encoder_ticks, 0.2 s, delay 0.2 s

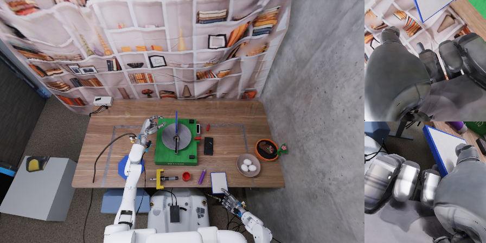R joints -112 -18 30 -120 68 -48 6, 258 -294 5, 62 78 3, -2 -2 100, 41, tips -53 -138 233, -50 -189 233, -19 -137 132, 1 -142 128, 18 -151 119. L joints 52 11 6 -121 3 34 -11, 629 85 308, 32 -91 -28, 86 40 -32, 41, tips -82 139 222, -81 190 223, -42 139 132, -21 145 131, -2 149 119. Camera 58 -13 1304, 49 -2 -87, -1 -100 1
778,1848,2393,679,2826,1506,2116,41,-53,-138,233,-50,-189,233,-19,-137,132,1,-142,128,18,-151,119,2637,2175,2119,668,2082,2434,1928,41,-82,139,222,-81,190,223,-42,139,132,-21,145,131,-2,149,119

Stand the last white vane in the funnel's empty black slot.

781,1851,2388,677,2828,1504,2115,0,-44,-155,226,-43,-167,226,-19,-138,131,1,-142,128,18,-151,119,2637,2175,2119,668,2082,2434,1928,44,-81,140,222,-81,190,222,-42,139,132,-21,145,131,-2,149,119
